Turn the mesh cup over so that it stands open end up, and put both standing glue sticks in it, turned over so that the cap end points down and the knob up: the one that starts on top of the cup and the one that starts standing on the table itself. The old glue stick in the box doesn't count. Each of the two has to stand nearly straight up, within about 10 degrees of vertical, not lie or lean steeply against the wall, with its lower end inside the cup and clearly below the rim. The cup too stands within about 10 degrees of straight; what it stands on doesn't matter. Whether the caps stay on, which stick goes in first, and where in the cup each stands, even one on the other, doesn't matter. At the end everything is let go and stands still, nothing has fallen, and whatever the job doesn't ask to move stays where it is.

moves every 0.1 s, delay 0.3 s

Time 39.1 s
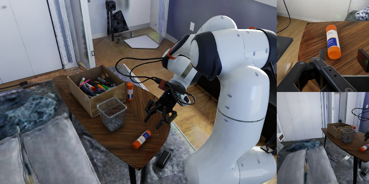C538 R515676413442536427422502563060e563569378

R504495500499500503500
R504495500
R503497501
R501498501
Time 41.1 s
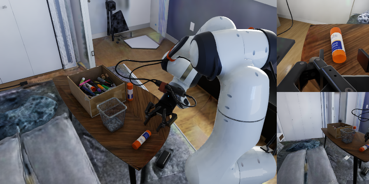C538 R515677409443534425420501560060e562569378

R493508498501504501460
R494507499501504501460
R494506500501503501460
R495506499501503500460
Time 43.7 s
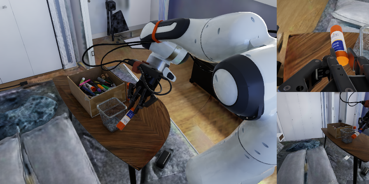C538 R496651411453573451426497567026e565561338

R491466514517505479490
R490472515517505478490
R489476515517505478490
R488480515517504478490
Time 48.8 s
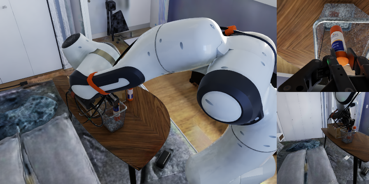C538 R479657424529593520436503577026e551562342

R495517502
R495516502
R495513502
R494510501
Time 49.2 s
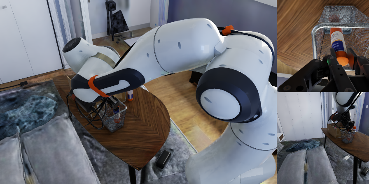C538 R479660424529593520436503577026e551562343

R494508501
R494507501
R494506502
R495506502
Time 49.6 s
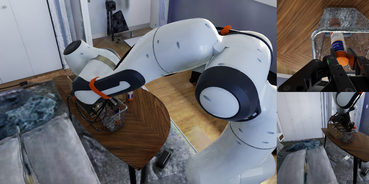C538 R479662424529593520436503577026e551562344

R496506501
R497505501
R498503500
hold
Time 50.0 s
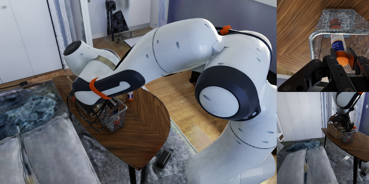C538 R478663424528594521436502577026e551562344

hold
hold
R500500500499500500514
R500500500499500500513
R500500500499500500513
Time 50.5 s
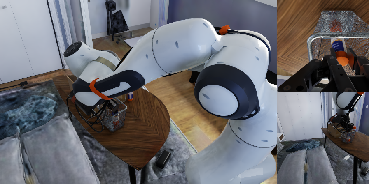C538 R477664425528594521436502576026e551562345

R500499500499500500505
hold
hold
hold
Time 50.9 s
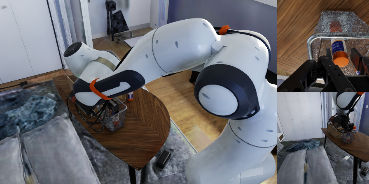C538 R477664424528594521436502576039e551562345

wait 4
R500484500
R501469499499501501500
R505459504494502506500
R509455508490503511500
R515465516487504516534
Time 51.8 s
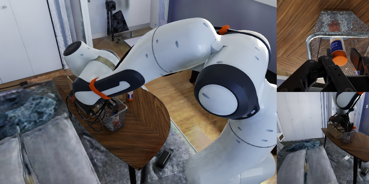C538 R477663425527594521436502577038e551562345

R519478522485504519534
R522490524484504520531
R521497526484504521521
R520500526485505522512
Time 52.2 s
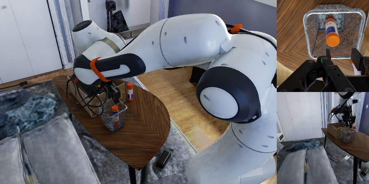C538 R478652429517598511439502579046e553562343

R518501526485505523500
R518501525486505524500
R519501524486505524500
R520501523486506524500
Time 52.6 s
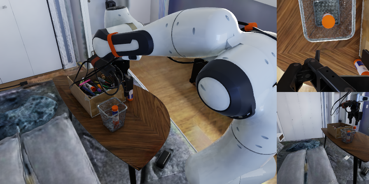C538 R486650437497600495444503582072e556561345

R521500520486506524500
R519501520486506524500
R518502521487505525500
R514507523487505525500
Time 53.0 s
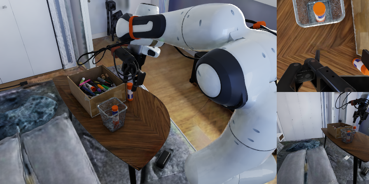C538 R493650446473595483449501586072e558561350

R512511526487506525500
R509517529488506525500
R507521531488506526500
R504524531489506525500
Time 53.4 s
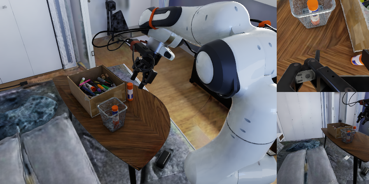C538 R500651452450583475455500589072e561562358

R502524530490505523500
R500521526492504520500
R498516522493503516500
R497512518495502513500
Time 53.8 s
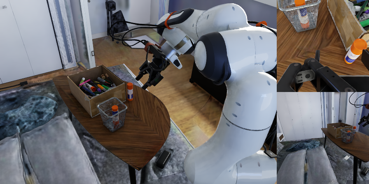C538 R504658461430566471462500592072e563566371

R497507514496502511500
R497505511497502509500
R498503509497502508500
R498503508497501508500
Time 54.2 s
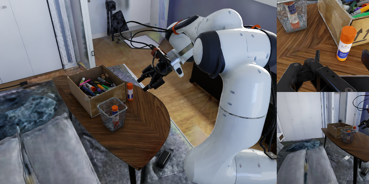C538 R504665467420553470465500594072e566571382

R499503507497501507500
R499503507498501507500
R499503506498501506500
R499501504498501505500
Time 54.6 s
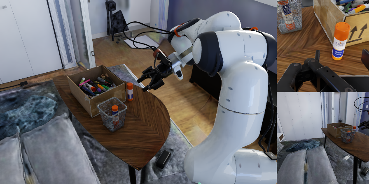C538 R504667470417547471467500594072e567574387

R499499502498501504500
R499497501499501503500
R499496500
R499495500
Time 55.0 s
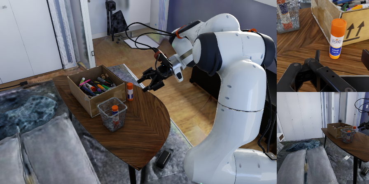C538 R504669471415544471468500595072e568576390

R499496499
R500497499
R501498499
hold
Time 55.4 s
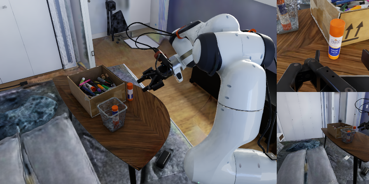C538 R504669472414543471468500595072e568576390

hold
hold
hold
hold
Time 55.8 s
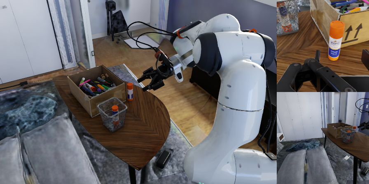C538 R504668472414541471468500595072e568576390

R487507494
R474513489
R471515488
R469518488
R470518489
R476516492
R481514493
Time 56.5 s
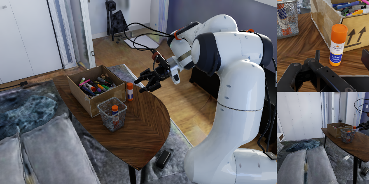C538 R499670470413540470468500595072e567576390

R488510496501501498460
R493508498501501498460
R496506500501501498460
R497506500501501498460
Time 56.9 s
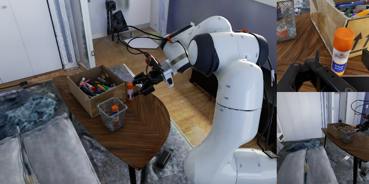C538 R492673467413540470467501594070e565577391

R497506500501501498460
R497506500501501498461
R497505500501501499471
R498505499501501499474
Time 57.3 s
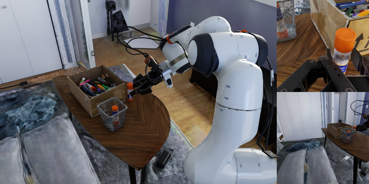C538 R491673467413540469467501594034e564577391

R499505499501501499474
R500505499501501499474
R501505499
R501504498
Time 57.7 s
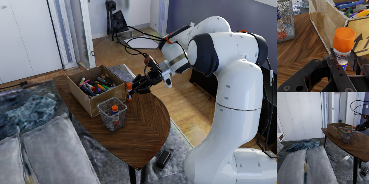C538 R490673467413540470467500595026e564577391

R502504498
R502504498
R504496496502499494490
R506487494504498490490
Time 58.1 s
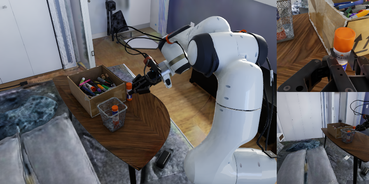C538 R490673467413540471468500595026e564576390

R513487488506496483490
R520486482507494477490
R524486475507494474490
R526486472508495473490
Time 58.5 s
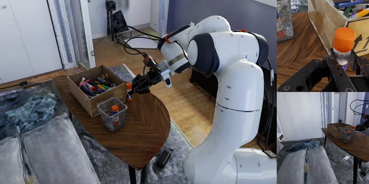C538 R490673467415544472468499595026e564575388

R526487466509495473490
R527489462509495473490
R526491457509495473490
R525492453510495474490
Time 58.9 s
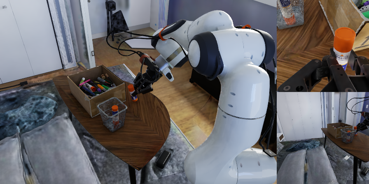C538 R495673462429565472461498592026e562570379

R524493450510494475490
R523493447511494475490
R519493459508496481490
R518493459509497482490
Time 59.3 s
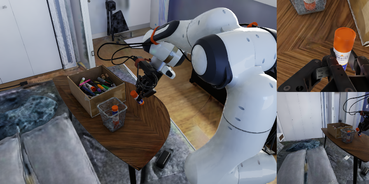C538 R501673452449582475454498589026e560564364

R519494459510496482490
R517495466508497484490
R515495462510497483490
R514495459512496481490
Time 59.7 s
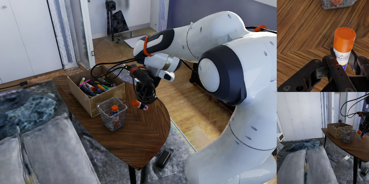C538 R505674439467592481447499585026e560561349

R512494468510498484490
R510495465512497483490
R510495464514496482490
R508498463516495480490
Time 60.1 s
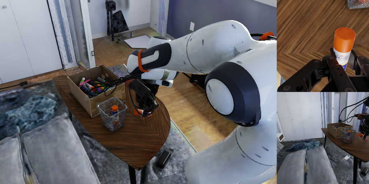C538 R507675428482598487442500581026e560561336

R504500461518495479490
R500500465519496479490
R498500471519496480490
R499497481516498485490
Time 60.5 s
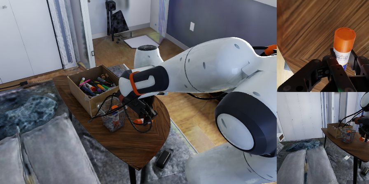C538 R508677417499600498436501577026e560563322

R499497487514498487490
R498497492513499489490
R497498494512499490490
R496497494510499491490
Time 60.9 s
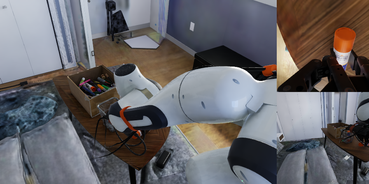C538 R507680407516598514431501572026e560567310

R497495497508500493490
R497495501507501495490
R498497503506502496490
R498499505505502497490
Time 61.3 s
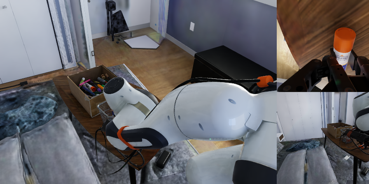C538 R506683403524594523429501570026e559570306

R499500505504502497490
R499500505503502498490
R499499505502502498490
R499499504502502498490
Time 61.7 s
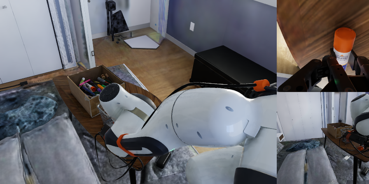C538 R506684403527592527428500569026e559570304

R499499504502502498490
R499499504502502499490
R499499504501503499490
R500500504501503499490
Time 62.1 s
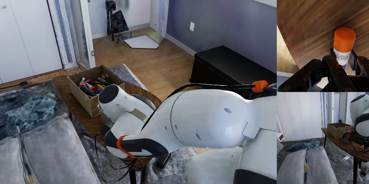C538 R506684403527592529428500569026e558570304

R500500503
R499500502
hold
R498500500
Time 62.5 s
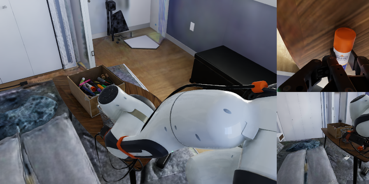C538 R506683404528591530428499570026e558571304

R498500499
R499500498
R499500497
R500500497
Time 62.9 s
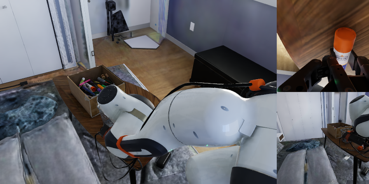C538 R506683404529591530429499570026e557570305

R500500497
R500500497
R500500497499500499524
R500500497499500499524
R500500497500500500524
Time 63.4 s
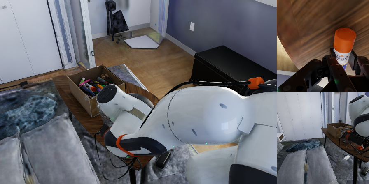C538 R505684405529591530429499571026e557570306

R498497500501500500516
R498495501501500501506
R498495502
R498495502
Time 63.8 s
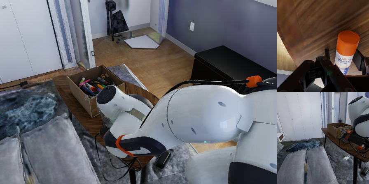C538 R506685404530591528429501571047e557569307

R499495501
R500496501
R501497501
R501498500
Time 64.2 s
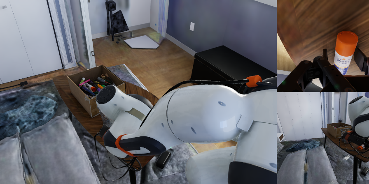C538 R505684404529591528429501571050e557569307

hold
R500488498497500503510
R499477496494500505510
R500477498489499511508
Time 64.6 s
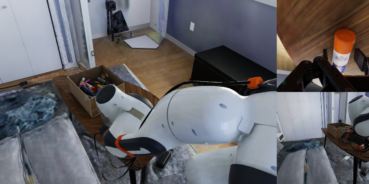C538 R505683404529591529429500571050e557570306

R501482501484498515500
R504491505481497518500
R507498507479497520500
R508504507478498520500
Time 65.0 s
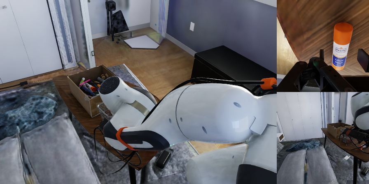C538 R505678404524594524431499572060e561570305

R507507505478498520500
R506508505478497520500
R505508505478497521500
R503507506479497521500
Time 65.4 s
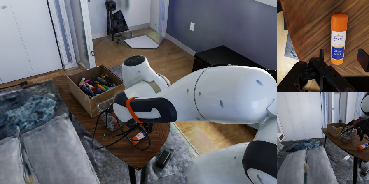C538 R508675406505600506431499572060e566568309

R502505508479498521500
R501503509479498521500
R501502511478498521500
R501502513478498521500
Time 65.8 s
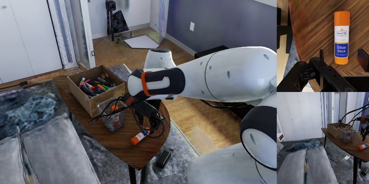C538 R511676407485598486430499572060e569564318

R502503514479498521500
R503504516479499520500
R505505517479499520500
R506505518479500520500
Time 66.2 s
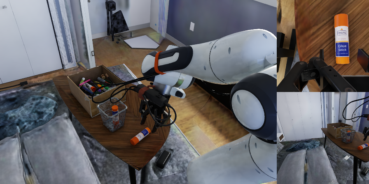C538 R512675408466588466430500571060e569562329

R506505518479500521500
R504506516485500515500
R504507516486500514500
R504505514486500514500
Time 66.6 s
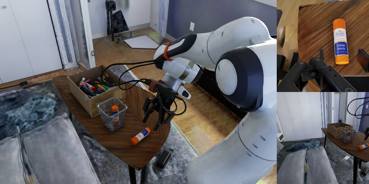C538 R514674410450571450429500571060e567561345

R504504513487500513500
R506505514487500514500
R507505515486501515500
R506506514487501514500
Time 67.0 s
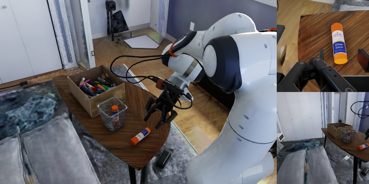C538 R515674412441555440429501570060e565562359

R505507513490501510500
R503508511494501506500
R501507508497501503500
R501504506
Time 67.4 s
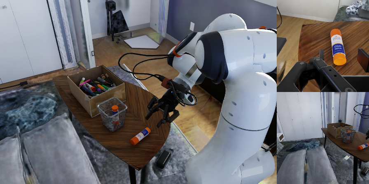C538 R516673414436539434429500570060e564565370

R501503505
R501503505
R501504504
R501504503
